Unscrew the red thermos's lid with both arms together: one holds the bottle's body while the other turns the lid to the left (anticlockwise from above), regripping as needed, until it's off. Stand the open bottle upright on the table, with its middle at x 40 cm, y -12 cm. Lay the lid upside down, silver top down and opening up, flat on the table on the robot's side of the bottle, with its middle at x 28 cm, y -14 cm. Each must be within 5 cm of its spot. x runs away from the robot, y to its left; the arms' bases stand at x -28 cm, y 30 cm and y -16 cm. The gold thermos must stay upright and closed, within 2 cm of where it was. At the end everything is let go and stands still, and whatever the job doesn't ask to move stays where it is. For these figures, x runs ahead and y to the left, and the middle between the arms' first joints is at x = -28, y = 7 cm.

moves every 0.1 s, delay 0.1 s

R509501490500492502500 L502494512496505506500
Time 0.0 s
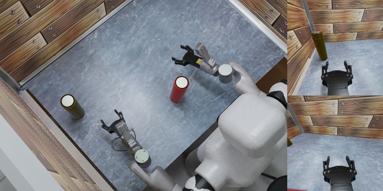C573 R544845406422530556558499581071e657833319 L463846328441526576579501561070e554839220

R518502480501484504500 L504488524492509512500
R533507472502477504500 L506480539488514518500
R538510463501472505500 L508476548484518522500
R535513457501472503500 L508472553483520525500
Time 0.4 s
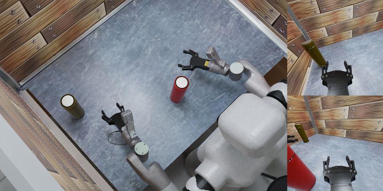C573 R551844395407520531532503595071e669826321 L465841339448526581585525547070e541839221

R528513452501472503500 L507470554484520526500
R518510448501474504500 L506470553484520526500
R512510448501476504500 L506470553483520526500
R507507454501480504500 L505470552483519526500
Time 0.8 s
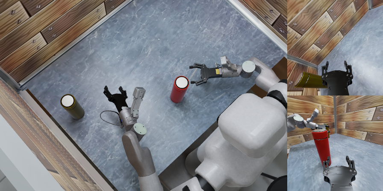C573 R560847374401513492492501600071e679818325 L469831361462531587577563511070e514833230

R505505466501484503500 L505470551484519525500
R502502483500492502500 L503474542487515521500
R500501497 L501477533491512517500
L501487518495507508500
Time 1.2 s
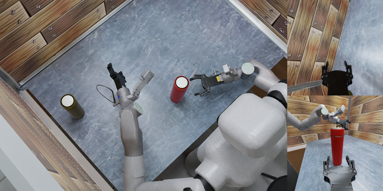C573 R561848362404509474474500597071e680817328 L472821380474540588549584476070e495820246

L499494506
hold
hold
hold
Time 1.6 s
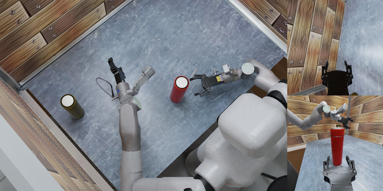C573 R561848362404509474474500597071e679818328 L471819382474541588547584474070e492817249

hold
R491501498
R481502496
R473501494
R469501493
R471500493
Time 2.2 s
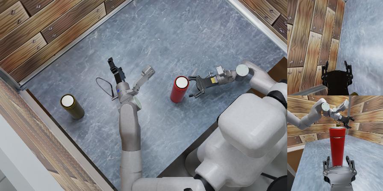C573 R553849360404509474474500597071e676821329 L471820382474541588547584474070e492817249

R474500494
R478500495
R481500496
R489500498
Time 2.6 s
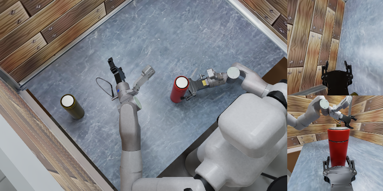C573 R543850357404509474474500597071e670825330 L471820382474541587547584474070e492817249

R496499500
R500500500500500500460
R500500500500500500460
R500500500500500500460
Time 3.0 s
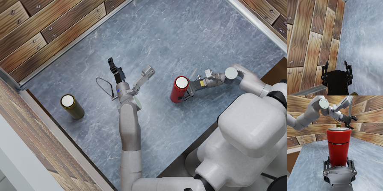C573 R542850357404509474474500597066e669826330 L471820382474541587547584474070e492817249

R500500500500500500460
R500500500500500500460
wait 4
R499494503501500500490 L506498504499506508500
R498487506502501500490 L513496508498512515500
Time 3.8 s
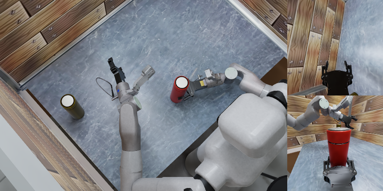C573 R542850357404509474474500597066e669826331 L473819383476540588542586472070e491816249

R493481519508503500490 L519494511497518522500
R489480531512506501490 L523491513496522528500
R484482545516508502490 L525491515496524530500
R481486552519509501490 L525490516496525530500
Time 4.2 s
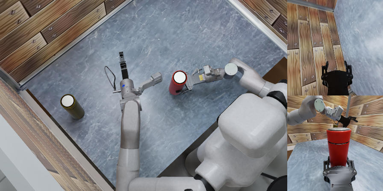C573 R539845366402512482480489597066e668827333 L482817388488538592504592462070e488810250

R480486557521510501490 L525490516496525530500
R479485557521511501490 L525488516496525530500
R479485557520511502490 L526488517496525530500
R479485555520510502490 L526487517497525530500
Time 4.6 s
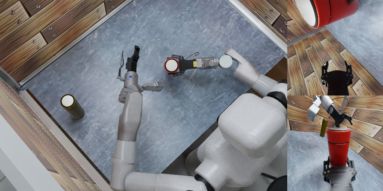C573 R531841389401515501495460592066e660830341 L493814394505542590450579466070e483801257

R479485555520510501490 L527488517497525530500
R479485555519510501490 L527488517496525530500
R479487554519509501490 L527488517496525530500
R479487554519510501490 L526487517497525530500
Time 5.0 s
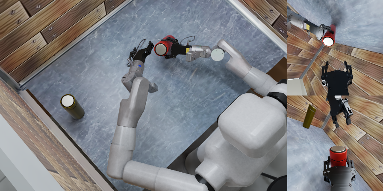C573 R523837415403512522509433574065e649831351 L506810401518554582409540493070e483788270

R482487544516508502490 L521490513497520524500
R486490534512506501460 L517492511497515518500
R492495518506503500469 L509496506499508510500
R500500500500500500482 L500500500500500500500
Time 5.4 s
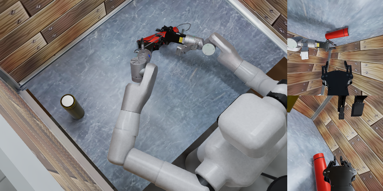C573 R518833429406506532515421560002e642831356 L513806405520561576402515514070e484779278

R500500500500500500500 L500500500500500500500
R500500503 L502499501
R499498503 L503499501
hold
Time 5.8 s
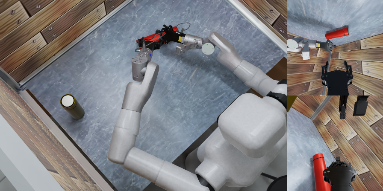C573 R518834429406506532515421560000e641831357 L513806406520561576402515514070e484778279

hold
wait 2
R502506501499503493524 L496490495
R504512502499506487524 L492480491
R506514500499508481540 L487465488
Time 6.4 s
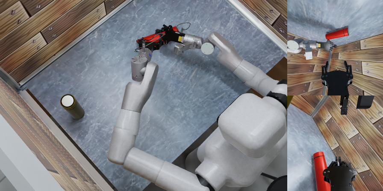C573 R518836430408513536512421560013e641831357 L512805404520562576402515514070e484777278

R508519500497511476529 L485459486
R507516499498511476539 L486462488
R505514499498511475526 L489468490e496474490
R505515500498511475514 L494483494e498478492
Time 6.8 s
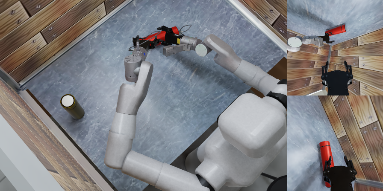C573 R523848431430551550491424565067e638828362 L507790399522562576402516515070e482770274

R503512502498511476500 L494493498
R504514503498511475500
R503512504498511475500
R501509504499509480500 Le500490498
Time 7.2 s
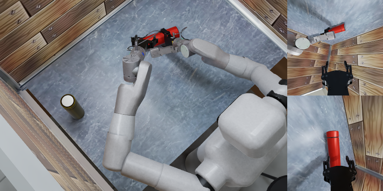C573 R528857431465575556475435572069e627822372 L506788398520562576402514514070e481765273

R499504504500506485500 Le500489498
R499501502500503492500
R497497502
R498499501
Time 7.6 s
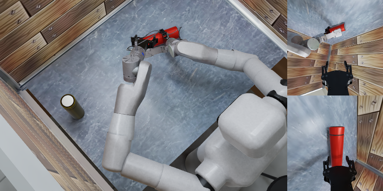C573 R528858432478579558471438573069e618816378 L506788398520561576402515514070e481763272

R499500499
hold
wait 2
R496503501494502496500
R492507503488503492500
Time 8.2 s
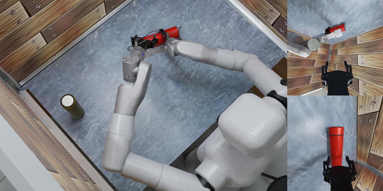C573 R528860431481582554470442576069e615814378 L506788398520561576402515514070e481763272

R489506510487502494500
R491508513488501495500
R496512512490501496500
R496513509492500498500e484485504
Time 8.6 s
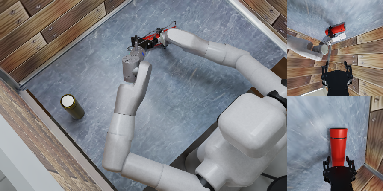C573 R525864435489591539467459585069e606809380 L506788398520561576402515514070e481763272

R497513507495500499500e489488504
R500511509499501498500
R499509504
R498507501
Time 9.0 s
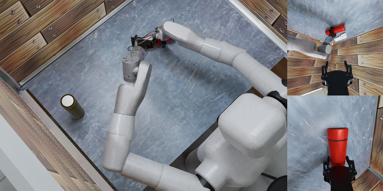C573 R524869438491593536467463587069e602806381 L506788398520561576402515514070e481763272

R498503501
hold
R499500500499499500460
R500500500499499500460
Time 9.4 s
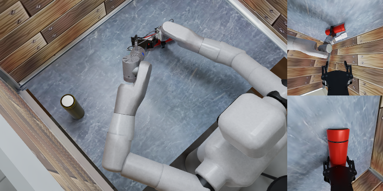C573 R524870438491593535467464587068e601806380 L506788398520561576402515514070e481763272

R500500500500500500460
R500500500500500500460
R500500500500500500460
hold
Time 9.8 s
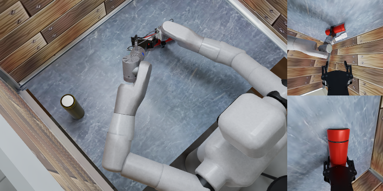C573 R524870438491593535466464587066e602806380 L506788398520561576402515514070e481763272

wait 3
R500495500503500502490
R500489500505500503490
R499482500507499506490
R498477499508497510490
R496474496507495515490
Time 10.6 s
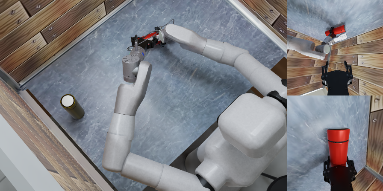C573 R522862437481588543468453582066e608809381 L506788398520561576402515514070e481763272

R497473493505494518490e541513501
R497473492504493519490e541515497
R498472493505492519490
R497472491505492520490
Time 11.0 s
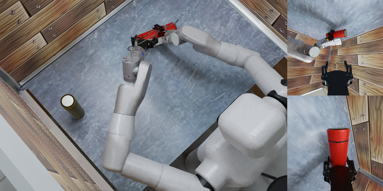C573 R519852434457578546474441576066e621814380 L506788398520561576402515514070e481763272

R497474490504493520490
R497474491504493520490
R496474491504492520490
R497474491504493520490
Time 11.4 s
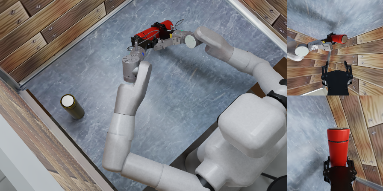C573 R515837430427554543487428568066e633822372 L506788398520561576402515514070e481763272

R497473491504493520490
R496473490504492519490
R495472490503493520490
R495472491503493520490
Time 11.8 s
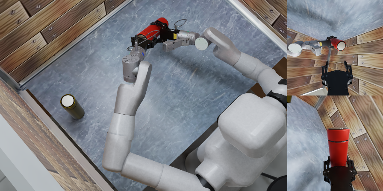C573 R512825426411527536502422563066e639826366 L506788398520561576402515514070e481763272

R495473491504493519490
R496479494503494516490
R497483495502495513490
R499491499500498507490
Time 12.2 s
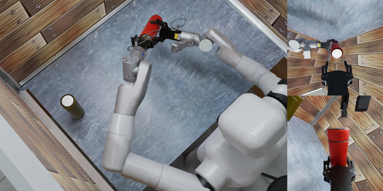C573 R510815422404503527514421559066e640828363 L506788398520561576402515514070e481763272

R500497501
hold
R501498501
R501498501
hold
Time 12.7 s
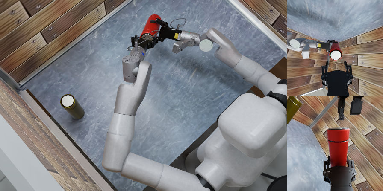C573 R510815422404502527515421560066e640828362 L506788398520561576402515514070e481763272

hold
L502503506
L504505511500499501500
L504509513
L503512512
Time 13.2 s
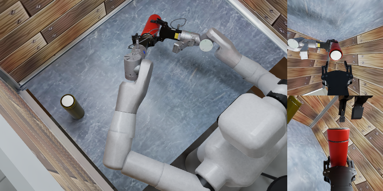C573 R510815422404502527516421560066e640828362 L507789402519561577402513514070e483764275

L503514512
L504514512
L503516507
L502519501
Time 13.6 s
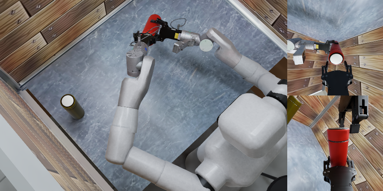C573 R510814422404501527516421560066e640828362 L508794406519561577402513513070e484766278

L502520497
L501519496
L500512497
L500506499
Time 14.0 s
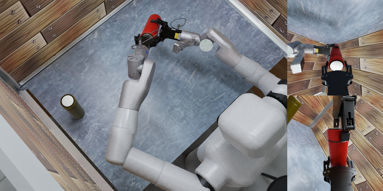C573 R510814422404501527516421560066e640828362 L509800405519561577402514514070e483768277

L499502500500500500460
L499501500500500500460
L499502500500500500460
L499502500500500500460
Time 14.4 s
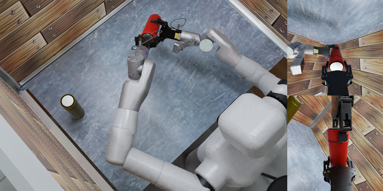C573 R510814422404501527516421560066e640828362 L509800405519561577402514514068e483768277

L499502500500500500460
hold
hold
L499502500
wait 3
L499501499496487484490
L499501499492475469490
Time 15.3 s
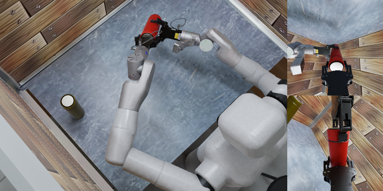C573 R510815422404502527516421560066e640828362 L509800405519561577402519510068e483770277

L500501500491473465490
L500500501492472465490
L500500500492472466490
L501500500492473465490
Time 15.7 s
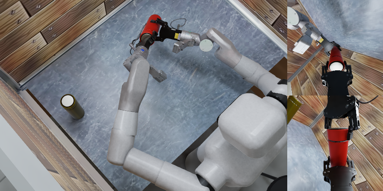C573 R510815422404502527516421560066e640828362 L508800405519561577435567463068e484778278

L501500500492472465490
L500500500491472465490
L501500499491473465490
L501500500492472465490e508520506
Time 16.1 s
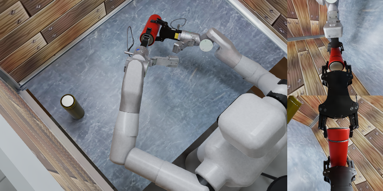C573 R511815423404502528516421560066e640828362 L508800405519561577497578438068e486784279

R499499498 L501500499496484480490
R499498497 L502499497499497495490
R499498497 L501498495
R499499498 L500497495
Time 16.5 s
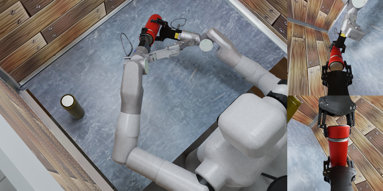C573 R510815422404502527516421560066e640828362 L508799404518561577519575436068e487788280

L500496494
L500496494
L500497496
L501498498e497494498
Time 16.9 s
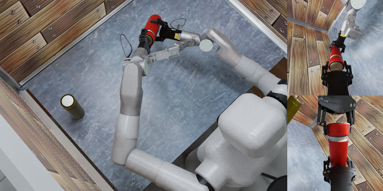C573 R510815422404501527516421560066e640828362 L508798402518561577519575436068e486788279

Le498494498
hold
hold
hold
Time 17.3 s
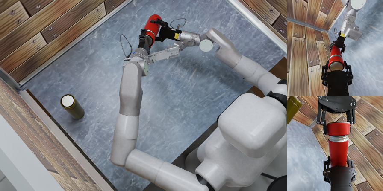C573 R510814422404501527516421560066e640828362 L507798402518561577519575436068e485787277

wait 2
L501497495500501498490
L500494489501501498490
R498506504495502502490 L503501486505501492490
R495512508490503504490 L508511485509502486490
R491523511484504506490 L513526487512503479490
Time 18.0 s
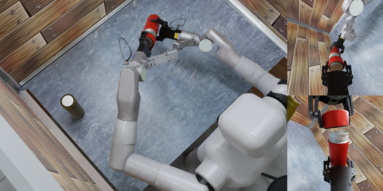C573 R510816424404500529519425563066e638829361 L509797398525555580524576440068e485791272

R489528512479505508490 L515532490515503475490
R488531513477506509490 L516539490515502473490
R488530514478506509490 L517539489515502472490
R487531513478505509490 L516539490515503472490
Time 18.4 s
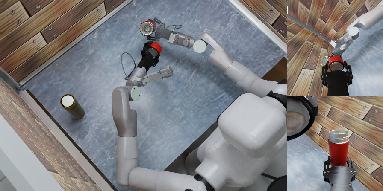C573 R506828431408499539535454581066e628832356 L518809393546518587552574457068e491813260

R487529513478505509490 L515541491514502473490
R487529513478505509490 L515540491514502473490
R487528513478505509490 L515539492514502473490
R489526509483504507490 L511533495510501478490
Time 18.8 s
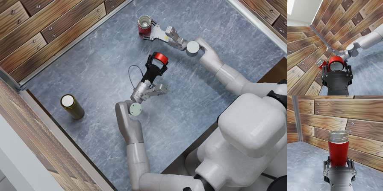C573 R502840438412500547547488587066e618833352 L525823389550479584576557469068e504827256

R490523506488503505490 L509527496508501483490
R494518502494501503490e494496506 L504513499505500491490
R496513499e501497508 L501508501
R499507498 L498499500
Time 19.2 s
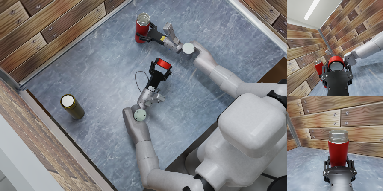C573 R499848440414501550550500586066e613832353 L528830388547466581583547471068e512832260

R500502498 L498499500
R499500498 L498499500
R499500498 L498499500
R499500498 L498499501
R499500498 L497499501
R499500498 L498499500
R499500497 L498499500
R499500497 L498499500
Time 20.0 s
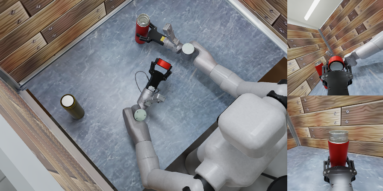C573 R500848441414501550550500586066e613832354 L528830388547466581583547471068e512832260

R499500497 L498499500
R499500497 L498499500
R499500497
R500500498
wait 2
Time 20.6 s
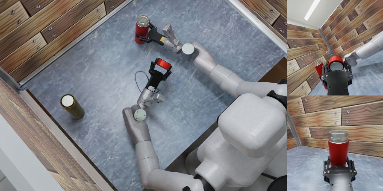C573 R499848440413501550550500587066e613832354 L528830388547466581583547472068e512832260

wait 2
R500499500498500498490
R500497500497500496490
R500496501498500496490
R501498501498501496490
R501502500
